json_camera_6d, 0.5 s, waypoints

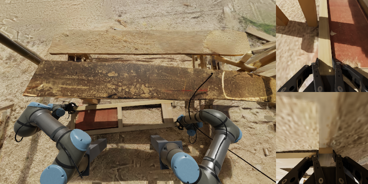R 469 401 1425, -53 25 81, 9 97 -24, 51. L -748 205 1422, 46 18 87, 9 97 -24, 50. Camera 834, 3 -24 -97
{"right": {"position": [0.469, 0.401, 1.425], "rotation": [0.846, 0.054, 0.530, 0.090, 0.966, -0.243], "gripper": 0.051}, "left": {"position": [-0.748, 0.205, 1.422], "rotation": [0.881, -0.193, -0.432, 0.092, 0.965, -0.245], "gripper": 0.050}}

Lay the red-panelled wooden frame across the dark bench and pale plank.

{"right": {"position": [0.469, 0.403, 1.419], "rotation": [0.841, 0.040, 0.539, 0.089, 0.973, -0.213], "gripper": 0.011}, "left": {"position": [-0.748, 0.205, 1.407], "rotation": [0.881, -0.179, -0.437, 0.091, 0.972, -0.216], "gripper": 0.010}}
